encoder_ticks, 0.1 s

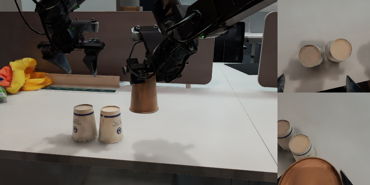R joints 44 87 64 -12 4 2, 337 8 178, 61 52 -60, 64 -77 -1, 57. L joints -25 82 77 -52 -8 -10, 342 168 196, 51 -12 -85, -22 -98 1, 69. Camera -325 -90 339, 95 16 -27, 16 -99 0
2552,3039,2773,1910,2096,2072,57,1769,2979,2920,1460,1962,1933,69

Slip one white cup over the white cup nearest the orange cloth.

2504,2944,2691,1899,2048,2030,55,1672,3048,2876,1566,1891,1831,69
